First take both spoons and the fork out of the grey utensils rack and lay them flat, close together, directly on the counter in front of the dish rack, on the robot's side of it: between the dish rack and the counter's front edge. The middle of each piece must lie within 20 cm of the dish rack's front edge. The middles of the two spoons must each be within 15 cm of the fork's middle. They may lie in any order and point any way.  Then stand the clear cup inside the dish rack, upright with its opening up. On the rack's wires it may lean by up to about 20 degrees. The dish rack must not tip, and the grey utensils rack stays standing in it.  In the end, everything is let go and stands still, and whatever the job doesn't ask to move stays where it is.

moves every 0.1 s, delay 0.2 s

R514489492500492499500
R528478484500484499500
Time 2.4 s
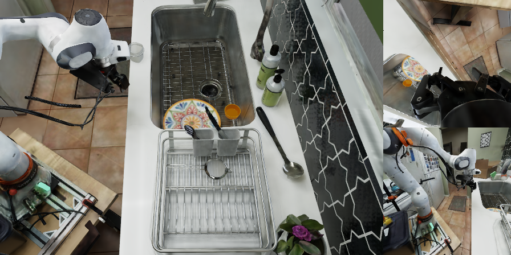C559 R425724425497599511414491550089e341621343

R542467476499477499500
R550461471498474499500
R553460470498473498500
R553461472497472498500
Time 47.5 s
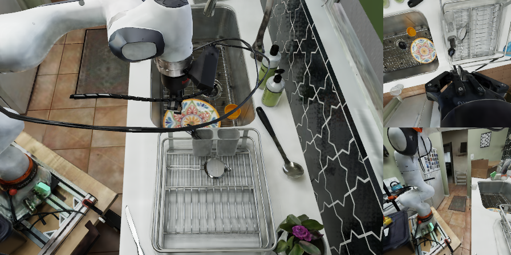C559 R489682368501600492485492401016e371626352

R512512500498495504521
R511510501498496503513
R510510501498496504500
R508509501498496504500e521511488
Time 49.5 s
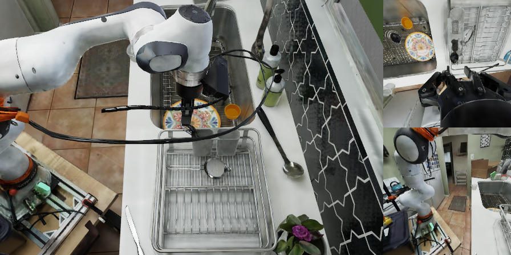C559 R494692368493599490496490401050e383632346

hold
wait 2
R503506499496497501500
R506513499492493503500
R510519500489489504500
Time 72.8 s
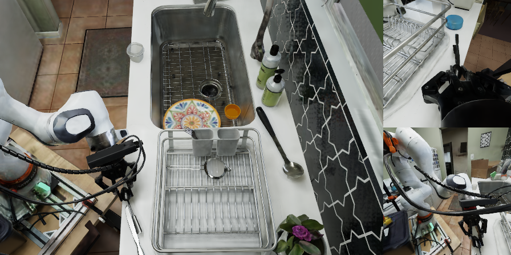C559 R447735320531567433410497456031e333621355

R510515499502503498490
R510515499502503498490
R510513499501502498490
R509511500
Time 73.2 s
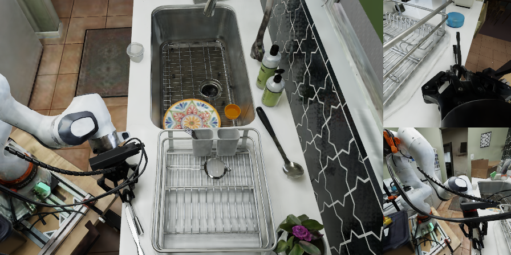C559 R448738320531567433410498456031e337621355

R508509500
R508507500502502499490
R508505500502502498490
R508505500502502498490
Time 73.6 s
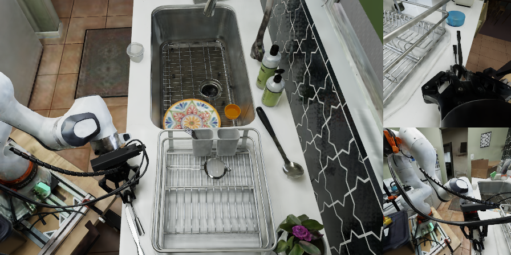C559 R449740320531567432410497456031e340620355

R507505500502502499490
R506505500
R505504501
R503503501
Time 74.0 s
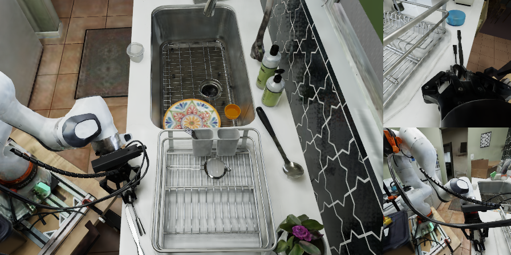C559 R450740320531567433410499456031e341620355

R500502502
R499502501
R498501501
R498501501
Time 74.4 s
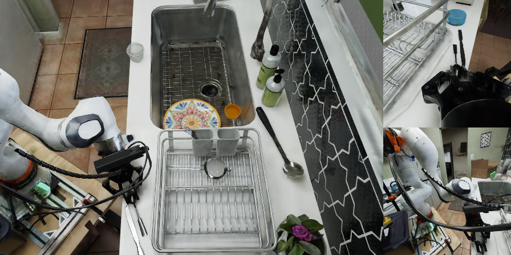C559 R451741320531567433410499457031e343620355

R498500501
R498500501
R498500500
R498500500
R498500500
R497500500
R498500500500501500514
R498500500500501500513
R498500500500501500513
R498500500500501500508
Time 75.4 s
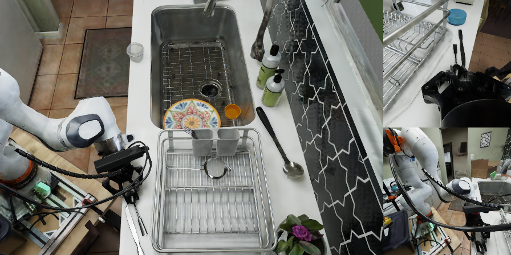C559 R451741320531567433410499457034e343620355

hold
R500498500
R500498500
R501498500
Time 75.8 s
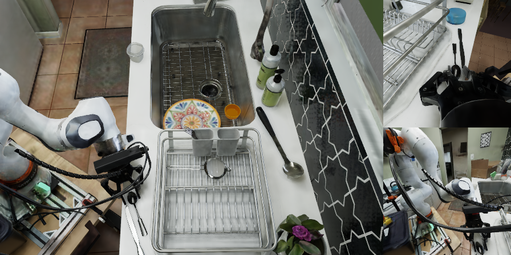C559 R450742320531568433409499458044e343620355

R501497500
R501497500
R501497500
R498477504501497502500
R495456508504494505500
R498443516507489508500
R502437523509485511500
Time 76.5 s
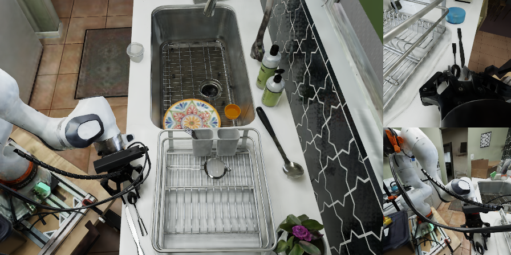C559 R450740321530569434409499458044e341621355

R504441527511482513500
R507448530512481515500
R510454532512481516500
R513458532513481517500
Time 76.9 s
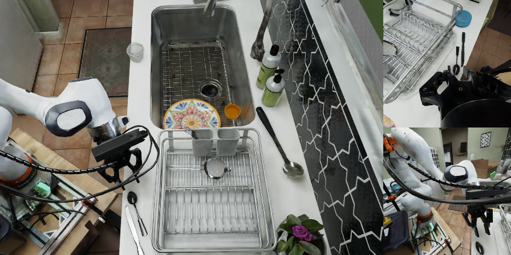C559 R452723328530578446415496447044e327622353

R519461533513481518500
R524464532513481518500
R529470531512481517500
R535476529511482517500
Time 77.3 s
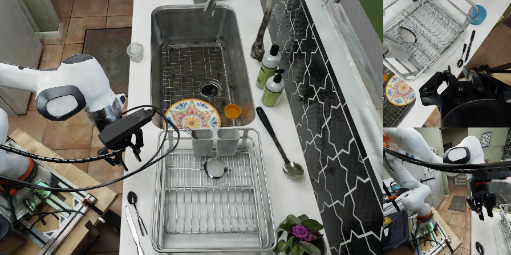C559 R455709339526589463427493432044e323623349

R533485522508486514500
R537490520507487514500
R540493521507487514500
R541494520507487514500
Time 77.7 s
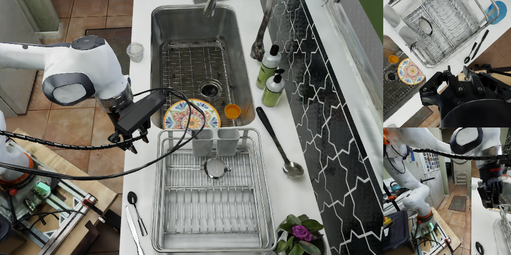C559 R461700349520595478439494421044e331621347

R545494520507487513500
R548495520507487513500
R548496519507488512500
R540499513505490510500
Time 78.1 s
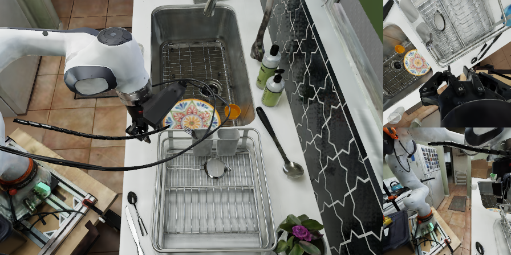C559 R471698357512599488449496414044e344621350

R536500510503491509500
R531500508503492508500
R528499507503493507500
R525499505502494506500
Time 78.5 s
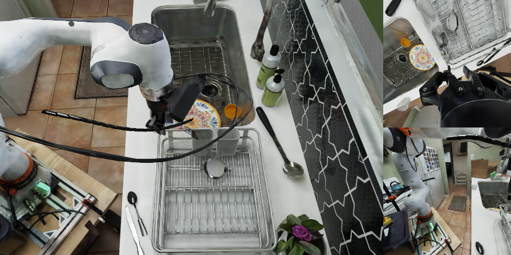C559 R480696363504600496457498410044e358622354

R522499502502494506500
R519500500501495505500
R517501499501495505500
R516501498501495504500
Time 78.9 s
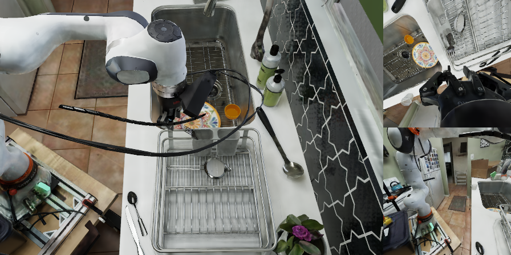C559 R485695367500600499461499408044e366624357

R515502498501496504500
R515502497501496504500
R512502495500497504500
R510503493500497503500
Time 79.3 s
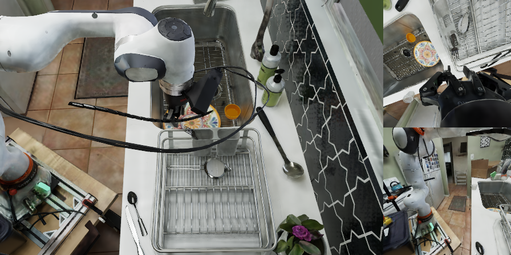C559 R488695369498600501464500407044e370626358

R508503492500498502500
R506503492
R505503492
R505503492
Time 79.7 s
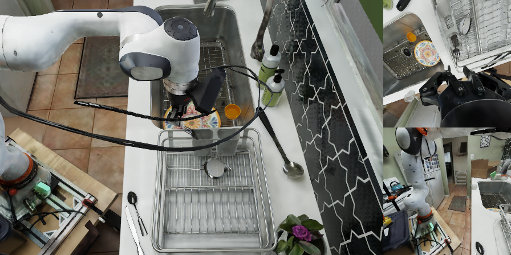C559 R490695370497600502464500407044e373627359

R504503493
R504503495
R502501498
hold
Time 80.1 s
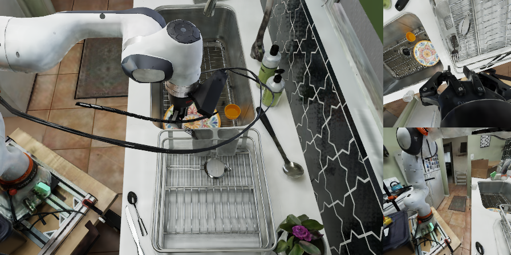C559 R491695368495600502465500406044e374627359

hold
hold
hold
hold
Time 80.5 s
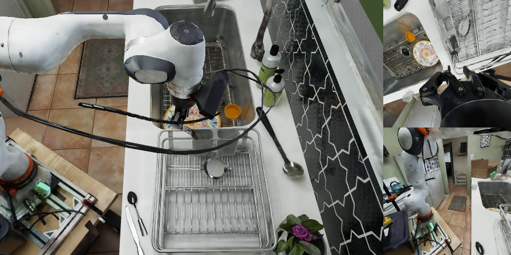C559 R491696367495600501466500406044e375628359

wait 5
R506511498499497500500
R513519496498495500500
R515521495497495500500
R519525493497496499500
R521523492497496498500
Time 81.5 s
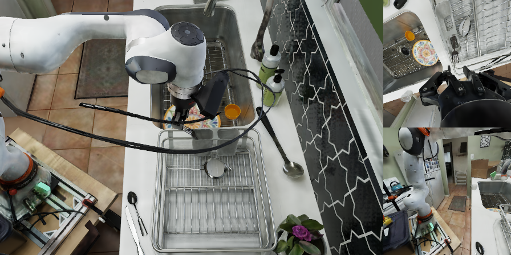C559 R492697367494600501468499405044e376628360

R522520492497496497500
R520517492497497497500
R517511493497497497500
R515509494498498498500
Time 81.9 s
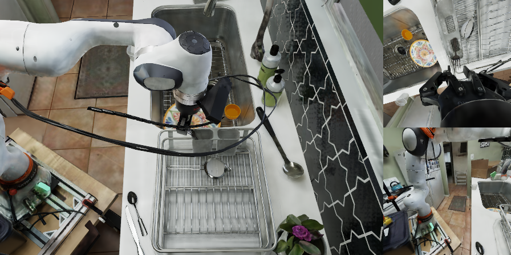C559 R495704367493600500471498404044e379630361

R514508494498499498500
R514509494498499497500e509504494
R514511494498499497500e509504493
R514512494498499497500
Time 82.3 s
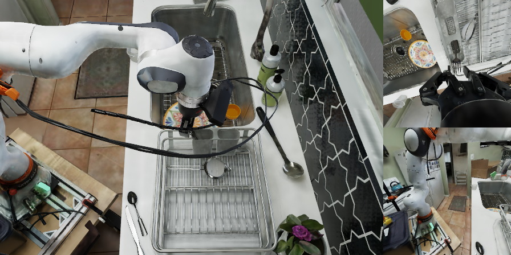C559 R496706366493600499473497404044e381631361

R512510494497500498500
R511508495497500498500
R510506496497500498500
R510504496497500497491
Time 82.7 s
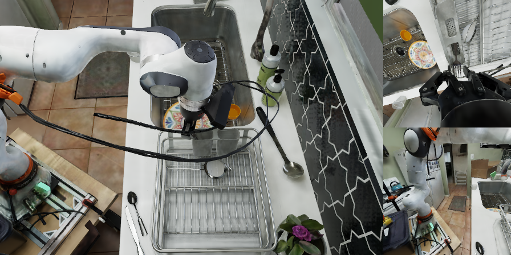C559 R497708365493600500473498404044e382631359

R510503496497500497491
R510502496497500497493
R508503497
R506502498
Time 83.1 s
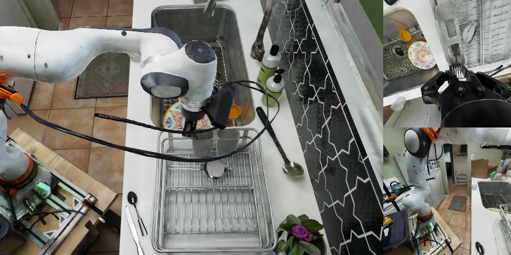C559 R498709365494600499474497404035e382632359

R505502499
R504502499
R503502500
R502502500
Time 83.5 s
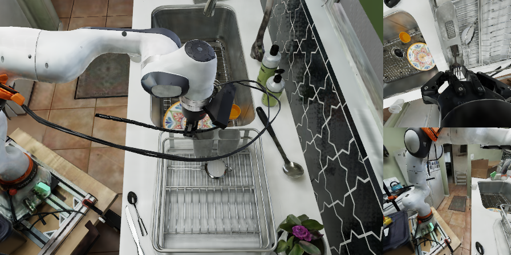C559 R499709365495600497474496404035e383632359

R501502500
R500502500500500500495
R500502500500500500495
R499502501
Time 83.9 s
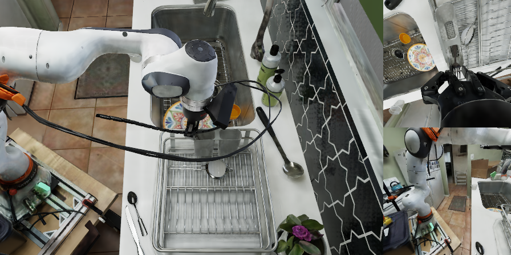C559 R500709364496600497473496404035e383632359

R499503502
R499502502
R499502502
R499502502
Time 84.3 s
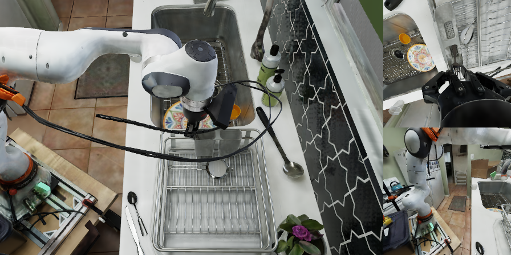C559 R500709364496600497473496404031e383632359

R499502502
R499502502
R499502502
R499502502501500501470
R499502502501500501470
R499502502501500501473
R498503502501500501475
R498503502501500501475
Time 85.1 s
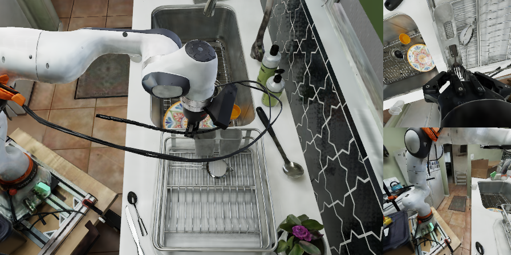C559 R500709364496600497473496404025e383632359

R498503502501500501475
R498503502
R498503502
R498503502
R498503502
R498503502
R498503502
R498503502
R498503502
R499503502
R498503502
R498503502
R498503502
R498503502
R498503502
R498503502
R498503502
R498503502
R498496502
R497489502
R494479502500500500490
R491469503
R485457505500500499490
R479447504500500499476
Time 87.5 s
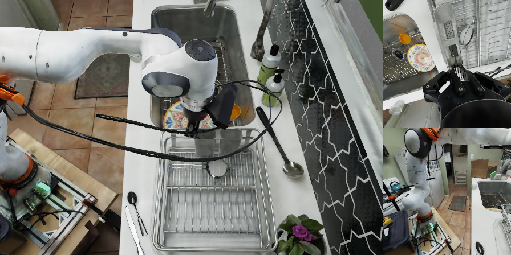C559 R500708364497600497473496404024e383632359

R472440503499500499477
R468437504499500499477
R466437503
R466439503498500499490
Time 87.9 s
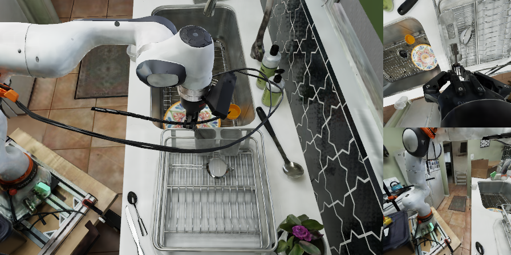C559 R499698367499600497474497404024e380630359

R472454500
R478469498
R482481497
R485488495
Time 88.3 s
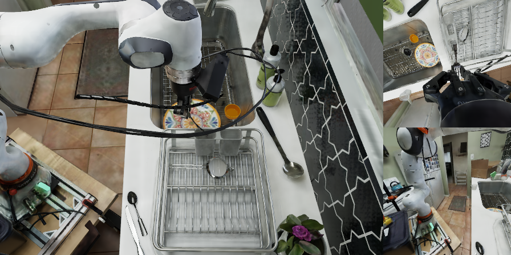C559 R494685369502600497474498403024e374627359

R488490496
R491491498
R495494499
R498497500
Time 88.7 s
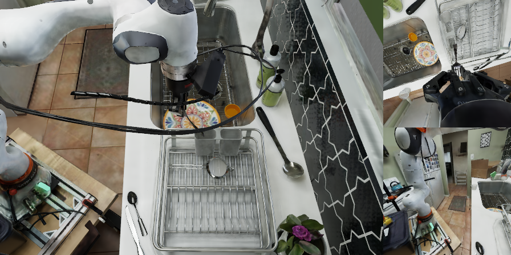C559 R491682368500600496474496404024e372626358

hold
R501502499
R501502499
R501502499
